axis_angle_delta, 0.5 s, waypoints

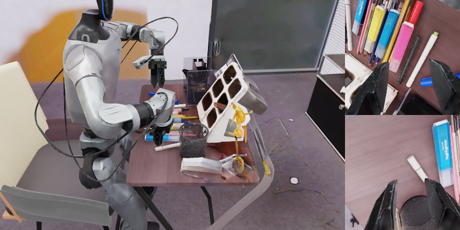R 195 -117 65, -14 22 -97, 24 95 18, 31. L 160 149 107, 5 -46 -89, -52 75 -41, 44. Camera 295 -835 654, -7 82 -57, 100 8 -1

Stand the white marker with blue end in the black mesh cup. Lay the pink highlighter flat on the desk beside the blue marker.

right position: 0.9 1.5 -0.7; rotation: -0.23 -0.49 0.84 24.5; gripper: 2.4
left position: 0.0 -2.1 -1.1; rotation: 0.62 -0.16 -0.77 19.8; gripper: 3.7
